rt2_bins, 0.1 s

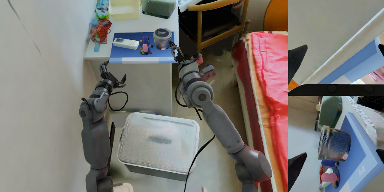R 794 2 823, 93 32 -19, -7 -34 -94, 101. L 775 267 736, 96 -19 -23, 30 64 71, 101. Camera -4 -4 1635, 56 12 -82, 7 -99 -10

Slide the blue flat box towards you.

0 126 121 126 128 128 129 16 127 135 128 128 129 129 0
